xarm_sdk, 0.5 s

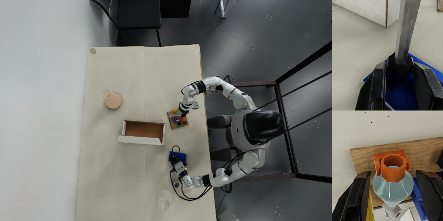R 295 -174 21, 20 23 -95, -16 97 20, 45. L 376 94 21, 38 -85 -36, -91 -41 1, 25. Camera 417 89 1143, -2 -25 -97, -100 10 0
right.set_servo_cartesian([294.7, -173.7, 21.2, 168.0, 13.2, -173.5])
right.set_gripper_position(456)
left.set_servo_cartesian([375.6, 94.4, 20.5, 177.8, -68.6, -63.8])
left.set_gripper_position(250)

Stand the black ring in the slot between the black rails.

right.set_servo_cartesian([280.6, -174.9, 72.3, 164.1, 14.9, -176.8])
right.set_gripper_position(451)
left.set_servo_cartesian([375.5, 94.5, 20.5, 177.8, -68.6, -63.8])
left.set_gripper_position(77)
